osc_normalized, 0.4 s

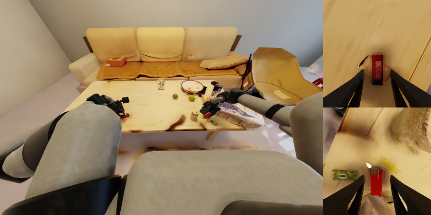R 494 -276 34, -5 6 -100, 82 58 0, 46. L 511 352 43, 15 -33 -93, -92 -40 -1, 45. Base. Camera 63 61 565, 69 0 -72, 0 -100 -1

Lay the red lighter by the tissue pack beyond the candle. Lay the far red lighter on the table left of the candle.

[-0.010, 0.013, -0.116, 0.002, 0.003, -0.002, 0.03, 0.011, 0.013, -0.139, 0.005, -0.007, 0.004, -0.01, 0.000, 0.000, 0.000]
